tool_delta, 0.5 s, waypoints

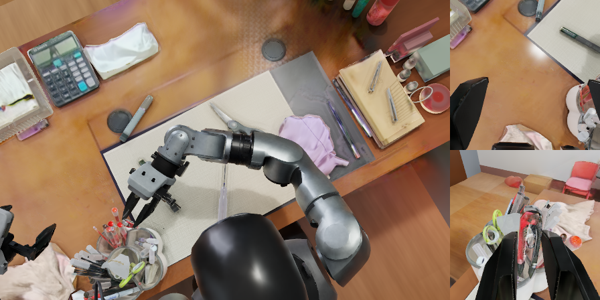R -173 760 20, -54 21 -81, -83 2 56, 17. L -339 712 18, 25 75 61, 93 0 -38, 81. Camera 944, 0 98 19, 100 0 0

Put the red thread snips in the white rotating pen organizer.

R479486513480517503483 L500500500500500500501
